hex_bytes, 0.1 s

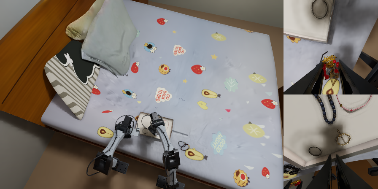R 97 1287 268, -10 99 -5, 75 4 -67, 13. L -105 1274 260, 14 99 8, -4 9 -100, 36. Camera 1375, 0 90 43, 100 0 0

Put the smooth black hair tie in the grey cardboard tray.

86589B7F38018158D4DED8877F38247F281F725ACE
